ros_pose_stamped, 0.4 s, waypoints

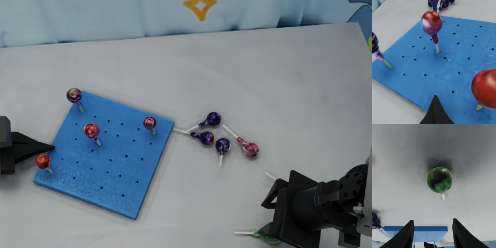R 336 -72 64, 15 45 -88, -94 34 2, 42. L 506 294 27, 14 -89 -43, -99 -9 -14, 0. Camera 159 73 770, 45 -4 -89, -9 -100 0
right_pose: {position: {x: 0.3356, y: -0.0721, z: 0.0637}, orientation: {x: -0.555, y: 0.795, z: 0.146, w: 0.194}}
right_gripper: {position: 0.0422}
left_pose: {position: {x: 0.5065, y: 0.2936, z: 0.0274}, orientation: {x: 0.599, y: -0.596, z: 0.433, w: 0.314}}
left_gripper: {position: 0.0000}

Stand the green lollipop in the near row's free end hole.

right_pose: {position: {x: 0.3184, y: -0.0957, z: 0.0531}, orientation: {x: -0.570, y: 0.793, z: 0.129, w: 0.175}}
right_gripper: {position: 0.0424}
left_pose: {position: {x: 0.5057, y: 0.2956, z: 0.0247}, orientation: {x: 0.605, y: -0.596, z: 0.424, w: 0.315}}
